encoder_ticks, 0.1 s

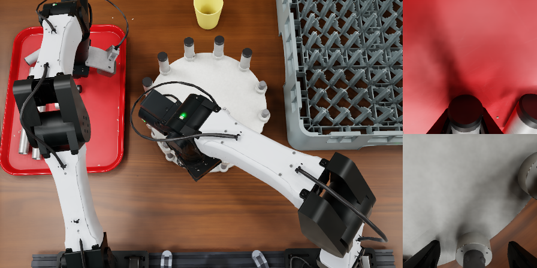R joints 53 113 93 -70 1 106, 222 47 116, 0 -1 -100, -80 -59 1, 56. L joints 7 146 124 -68 -18 95, 482 357 21, -3 31 -95, -100 -2 3, 22. Camera 27 36 915, 30 -1 -95, -1 -100 0
2655,3331,3108,1247,2056,3252,56,2123,3707,3462,1276,1843,3134,22

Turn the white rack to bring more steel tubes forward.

2655,3332,3110,1246,2056,3251,23,2123,3701,3461,1275,1844,3134,36
